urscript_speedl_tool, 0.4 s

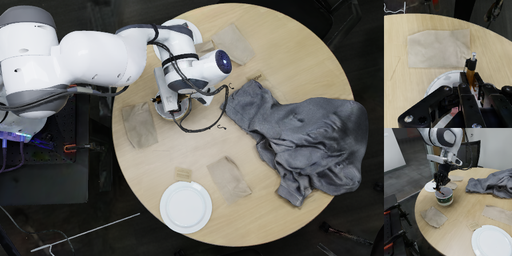R -106 1246 243, -56 82 -14, -26 -1 97, 14. Camera 1381, 0 99 12, 100 0 0

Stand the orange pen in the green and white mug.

speedl(in_tool([-0.018, -0.001, 0.024, 0.00, 0.00, 0.00]), a=5)
rq_move(255)
